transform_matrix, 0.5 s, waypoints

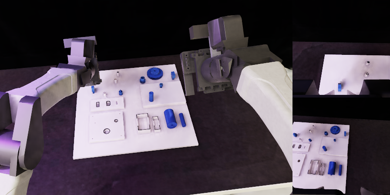R 328 -249 222, 71 1 -70, -1 -100 -2, 73. L 574 38 89, 81 -7 -58, -8 -100 2, 24. Camera -128 -10 731, 67 -14 -73, -21 -98 -1
right matrix: 0.705 -0.008 0.709 0.328 -0.022 -1.000 0.010 -0.249 0.709 -0.023 -0.705 0.222; gripper: 0.073
left matrix: 0.575 -0.078 0.814 0.574 -0.030 -0.997 -0.075 0.038 0.817 0.019 -0.576 0.089; gripper: 0.024

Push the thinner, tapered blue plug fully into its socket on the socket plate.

left matrix: 0.612 -0.069 0.788 0.567 -0.040 -0.998 -0.057 0.039 0.790 0.004 -0.613 0.064
